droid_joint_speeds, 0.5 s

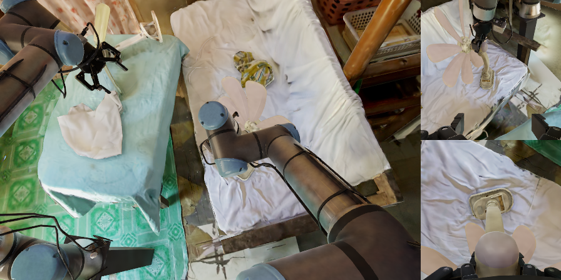R joints 113 -73 114 -136 -107 67, 479 -113 172, 21 -24 -95, 70 71 -3, 48. L joints 85 -75 88 -94 -130 -66, 556 289 369, -17 -62 -76, -91 39 -11, 88. Camera 114 -103 1026, 38 10 -92, 13 -99 -5

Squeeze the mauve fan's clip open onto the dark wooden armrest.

[-0.02, -0.02, 0.07, -0.15, 0.05, -0.46, 0.91, 0.00, 0.00, 0.00, 0.00, 0.00, 0.00, 0.00]
